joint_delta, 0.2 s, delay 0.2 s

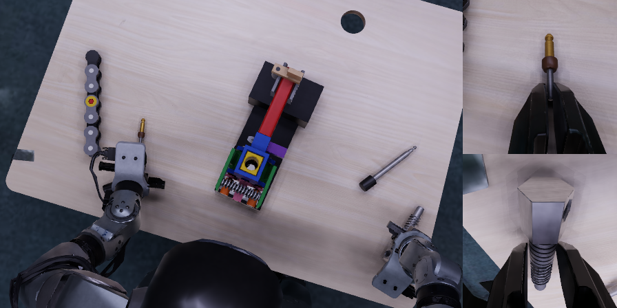R joints -35 -49 46 34 -92 -35 18, 235 -280 20, 23 -7 -97, 26 97 0, 20. L joints -8 36 -41 28 -53 -21 26, 239 237 13, 78 21 -59, 22 -97 -6, 5. Camera 112 11 1082, 16 5 -99, 32 -95 0

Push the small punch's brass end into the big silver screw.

R502501501500502499497480 L498501503501498499492495
